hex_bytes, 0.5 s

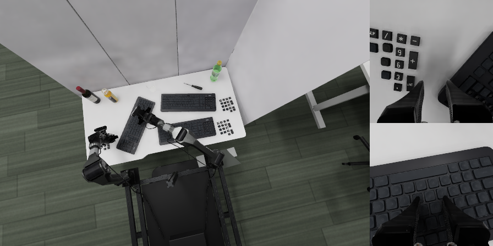R -336 1205 320, -52 79 32, 51 -1 86, 30. L -531 1170 117, -3 100 1, 94 3 33, 31. Camera 1230, 0 98 21, 100 0 0

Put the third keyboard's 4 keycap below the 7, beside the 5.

800800800800800800ADE6F4AF37FF7E4821C73ACE
